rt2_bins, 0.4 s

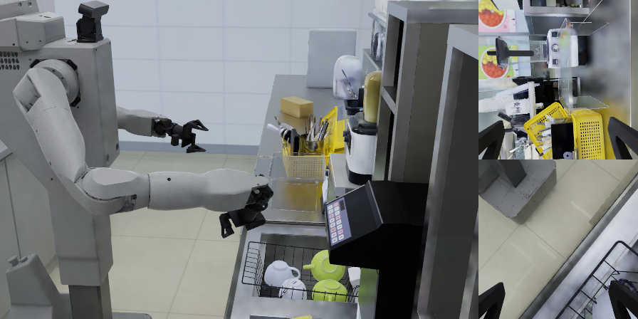R 591 -257 138, -36 40 -84, 80 60 -5, 89. L 416 365 230, 90 -41 -14, -14 5 -99, 89. Base. Head 0 20. Camera 693 -1735 915, -6 94 -34, 100 6 0

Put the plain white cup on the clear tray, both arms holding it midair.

0 128 128 128 128 128 128 2 128 128 128 128 128 128 2 144 126 128 128 128
